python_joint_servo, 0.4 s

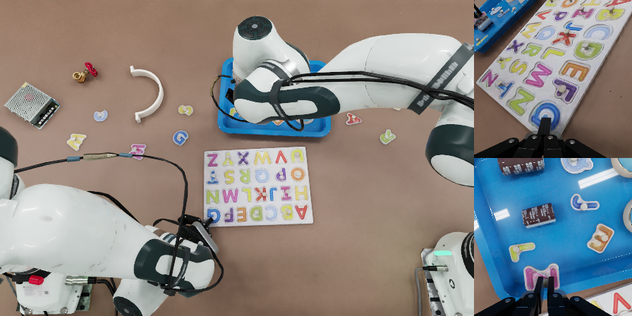R joints 60 36 -7 -99 9 136 66, 393 25 80, -1 3 -100, -31 -95 -2, 8. L joints -105 17 10 -154 107 139 -139, 90 133 22, 62 -36 -70, -74 -57 -36, 0. Camera -110 23 1043, 35 3 -93, 1 -100 -3
right.servo_j([1.039, 0.626, -0.125, -1.722, 0.153, 2.367, 1.153])
right.gripper.move(0.008)
left.servo_j([-1.833, 0.304, 0.169, -2.690, 1.862, 2.422, -2.422])
left.gripper.move(0.000)

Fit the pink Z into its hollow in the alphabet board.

right.servo_j([1.008, 0.607, -0.023, -1.703, 0.027, 2.318, 0.888])
right.gripper.move(0.000)
left.servo_j([-1.832, 0.349, 0.163, -2.674, 1.868, 2.430, -2.439])
